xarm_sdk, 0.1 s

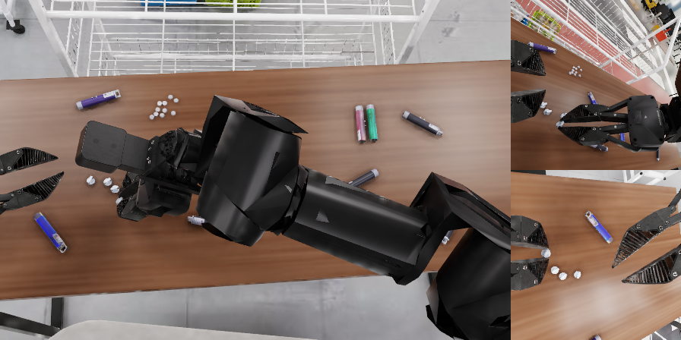R 395 130 89, 8 52 -85, 99 -15 0, 11. L 428 219 147, 48 -72 -50, -87 -30 -39, 18. Camera 145 -10 901, 34 -6 -94, -6 -100 5
right.set_servo_cartesian([395.3, 129.6, 88.7, -179.9, -31.8, 81.5])
right.set_gripper_position(98)
left.set_servo_cartesian([428.3, 219.2, 147.2, -142.0, -50.5, -101.8])
left.set_gripper_position(160)

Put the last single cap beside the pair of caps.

right.set_servo_cartesian([398.5, 138.2, 82.8, -180.0, -31.7, 83.6])
right.set_gripper_position(0)
left.set_servo_cartesian([428.4, 219.3, 147.2, -142.0, -50.5, -101.8])
left.set_gripper_position(164)
